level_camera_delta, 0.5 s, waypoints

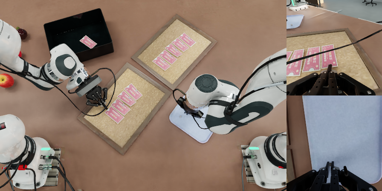R 199 1003 275, 0 100 0, 76 0 -65, 9. L -202 1019 306, 52 62 -59, -75 1 -66, 0. Camera 1038, -1 94 34, 100 1 0

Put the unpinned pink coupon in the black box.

R501507499500500500520 L496500500499500501501
